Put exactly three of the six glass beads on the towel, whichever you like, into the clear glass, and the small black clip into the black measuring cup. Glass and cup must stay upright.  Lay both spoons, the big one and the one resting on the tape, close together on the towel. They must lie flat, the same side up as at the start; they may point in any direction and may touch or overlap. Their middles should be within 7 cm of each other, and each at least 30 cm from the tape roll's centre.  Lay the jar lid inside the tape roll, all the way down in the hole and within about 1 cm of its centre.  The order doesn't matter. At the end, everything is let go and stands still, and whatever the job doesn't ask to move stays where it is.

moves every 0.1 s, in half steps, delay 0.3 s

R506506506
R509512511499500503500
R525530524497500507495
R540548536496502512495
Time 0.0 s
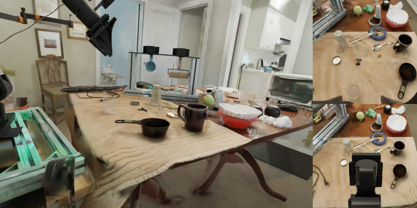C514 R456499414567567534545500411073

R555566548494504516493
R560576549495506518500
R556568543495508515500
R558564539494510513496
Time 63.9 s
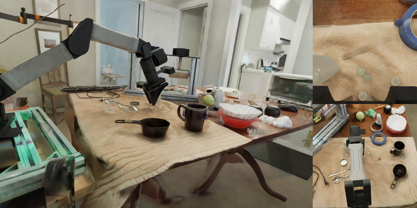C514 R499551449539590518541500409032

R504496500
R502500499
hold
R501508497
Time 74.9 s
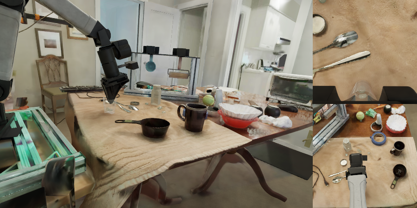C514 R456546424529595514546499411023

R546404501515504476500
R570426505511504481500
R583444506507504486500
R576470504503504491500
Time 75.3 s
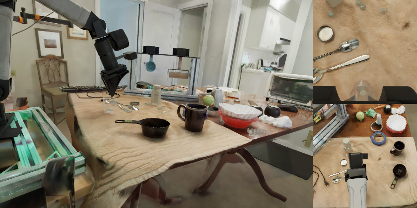C514 R459535425538590520545501411023

R573502503
R572518501497500499500
R578518503
R582516502501500494508
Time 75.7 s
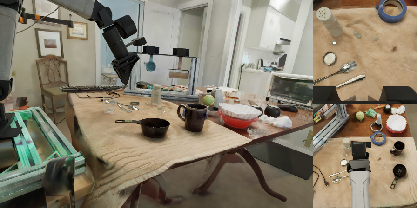C514 R473527429546586523542501409023

R586516504503500493508
R584516505503498493505
R590520511503498491500
R593522512505498490500
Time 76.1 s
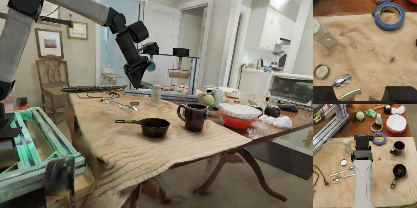C514 R484530430547586521541500409032

R587520510505500490500
R592520510505500490500
R596518510504500488500
R580514506504498488500
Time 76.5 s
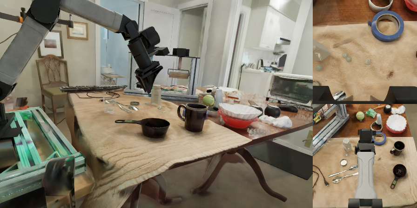C514 R496535432549585521540500409032

R562530501501498494500
R548540498
R547542499500498500500
R531534492
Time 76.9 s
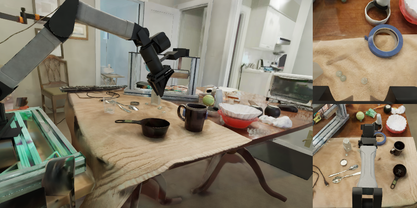C514 R507538434552582522540499408032

R521532491499498503500
R508528490499498506500
R506528491
R505532492497498507500
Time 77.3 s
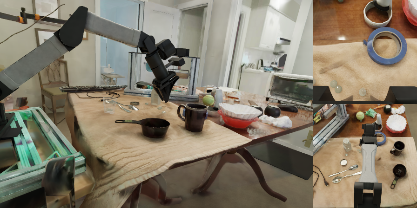C514 R512544436552582522540499408032

R503532491497498507500
R503528491499498506500
R499526491499498506500
R497524495499496506500
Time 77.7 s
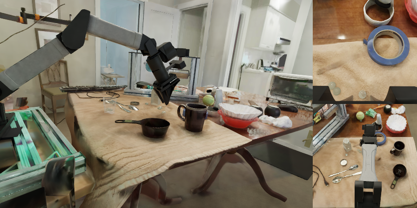C514 R513547436551583522540499408032

R497526495497496507500
R497526495497496507500
R497522495498496504500
R497516495
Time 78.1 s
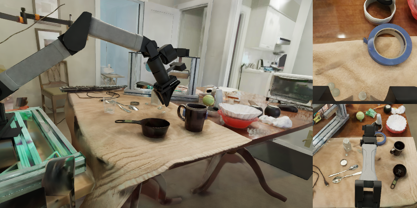C514 R513548436550584522540500408032

R498512497
R498512497
R500512496
R498512497
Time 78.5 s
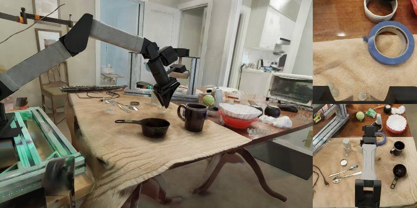C514 R513549436549584521540499409032

R498512497
R500510496
R505502497
R508496497
R508496497
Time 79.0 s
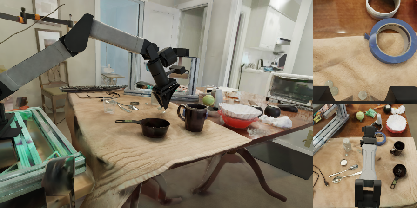C514 R512551436547585521542499409032

R508496497
R506496498
R504498500
hold
hold
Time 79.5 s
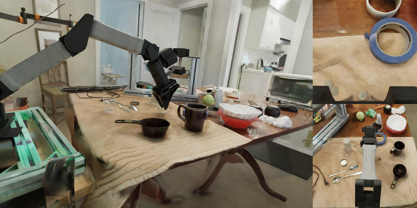C514 R512551436548585522542499409032

hold
R501506502499502503500
R503512501
R503512501
R500514500498500504500
R500512500
R501510502
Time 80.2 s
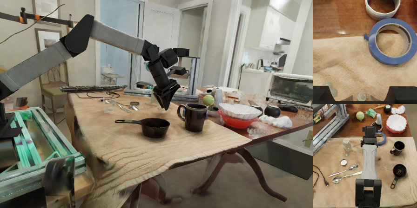C514 R513552436548585521542499409032

R500510500498502504500
R500512500
R500512500
R496510498
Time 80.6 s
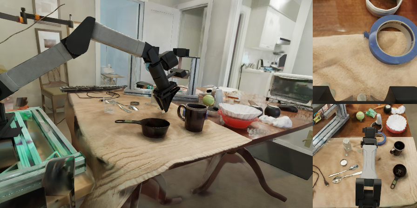C514 R513554436547586521542499409032

R496504498
R496502498
R496502498
R496502498
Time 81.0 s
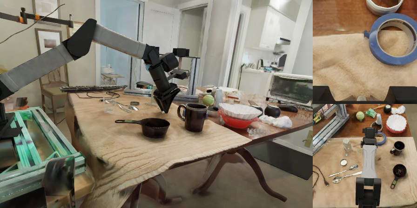C514 R513556436547586521542500409032

R496502498
R496502498
R496502498
R496502498
R497502499
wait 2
R497500499499500503477
R497498499499500503477
R498500501501500502489
R497500499500500500495
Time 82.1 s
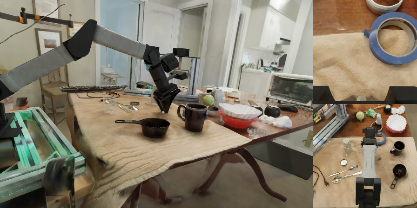C514 R513556436546587521542500409020

R498502501500500500495
R497502499500500500495
R501478502502500496504
R504456502505500492500
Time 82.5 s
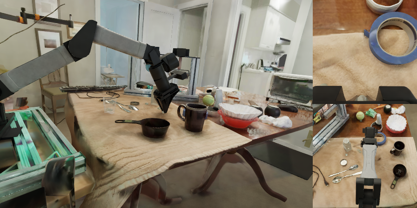C514 R513556436545587520541500409014

R507422503506500487500
R509390503509500480500
R498350504512498474500
R498356504513498475500
R492338505514498470500
R472362508512496474500
R444390505510496482500
R459416507509496485500
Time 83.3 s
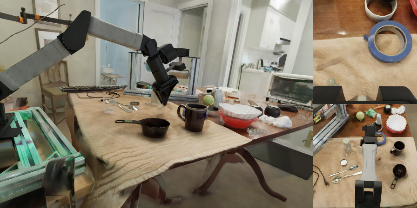C514 R512542435551583523541500409014

R455432512507496486500
R445446511506494487500
R447454510505496490500
R446446508507496488500
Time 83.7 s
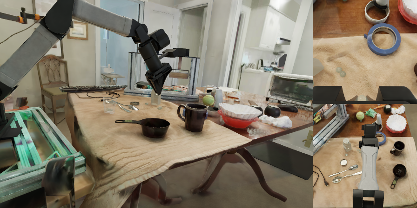C514 R504534432552582524541500409014

R447440506507496486500
R443444501506496487500
R437446502507496488500
R436448503507496488500
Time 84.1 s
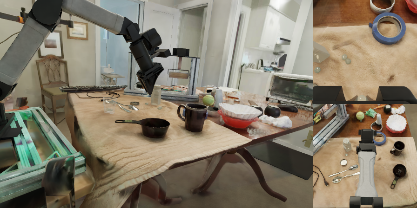C514 R492535431548585523543501410014

R433456500505498490500
R430458498505498492500
R429460496505498492500
R426464493503498493500
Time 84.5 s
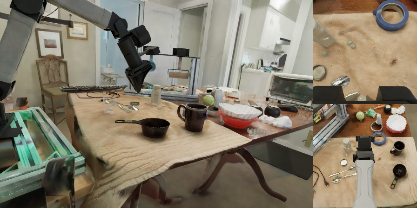C514 R479533429545586524544502410014

R424476492500498496500
R428486491499498498500
R434494490497498502500
R450494489
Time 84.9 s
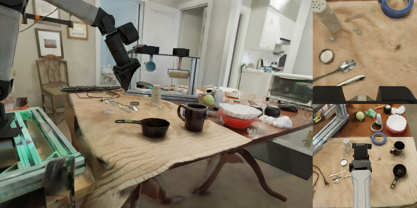C514 R467532427543587524545503411014

R467498490496500500500
R476502492496500500500
R481504493496500500500
R481508493495500503500
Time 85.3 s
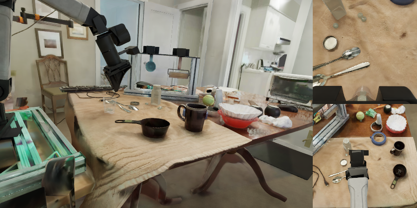C514 R459534426539589523546503411014

R482510495495500503500
R482512495495500503500
R484516494493500504500
R487520494493500504500
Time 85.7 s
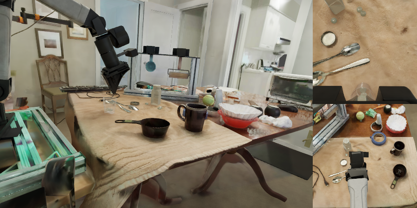C514 R458536425537590521545503411014

R490520495493500504500
R491516494493500504500
R491512494494498502500
R492508495
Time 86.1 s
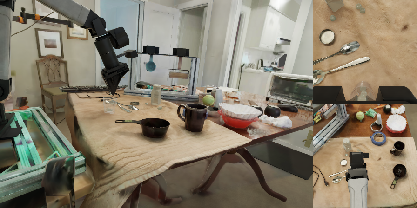C514 R458537425536591520544503410014

R492506495
R492506495
R492506495
R493504497
R496500500
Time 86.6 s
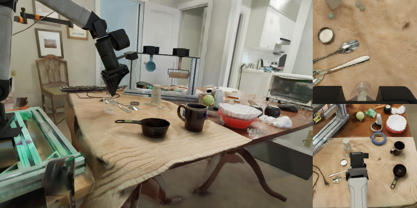C514 R457538424535592519544502410014

hold
hold
hold
hold
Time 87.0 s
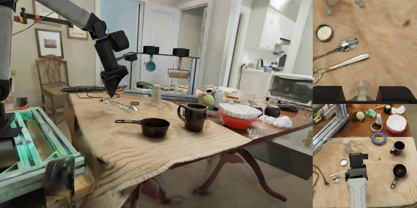C514 R456539424535592518545501411014

R500502500500500500500
R499508498499500503500
R499516498498500504500
R499524498497500507500
R499530498495500508500
R496536498495500510500
R498532497494500509500
R499526498495500508500
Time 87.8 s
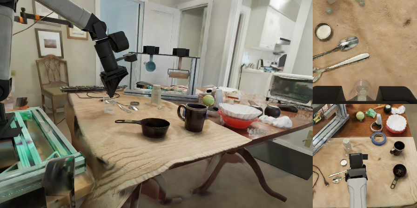C514 R456541424533593517545500411014

R499518498497500507500
R500514500
R500510500
R500510500
